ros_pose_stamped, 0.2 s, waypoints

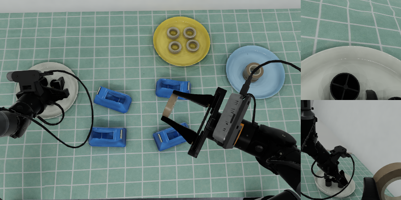R 199 -69 283, 45 89 0, 84 -43 33, 50. L 370 252 41, 79 -17 -59, -5 -98 21, 47. Camera -1 0 858, 35 -3 -93, -3 -100 3
right_pose: {position: {x: 0.1993, y: -0.0691, z: 0.2832}, orientation: {x: -0.534, y: -0.466, z: -0.655, w: 0.262}}
right_gripper: {position: 0.0501}
left_pose: {position: {x: 0.3702, y: 0.2523, z: 0.0406}, orientation: {x: 0.893, y: 0.026, z: 0.438, w: 0.105}}
left_gripper: {position: 0.0467}

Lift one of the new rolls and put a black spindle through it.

right_pose: {position: {x: 0.1993, y: -0.0691, z: 0.2831}, orientation: {x: -0.533, y: -0.466, z: -0.655, w: 0.262}}
right_gripper: {position: 0.0444}
left_pose: {position: {x: 0.3693, y: 0.2530, z: 0.0376}, orientation: {x: 0.895, y: 0.024, z: 0.434, w: 0.102}}
left_gripper: {position: 0.0475}
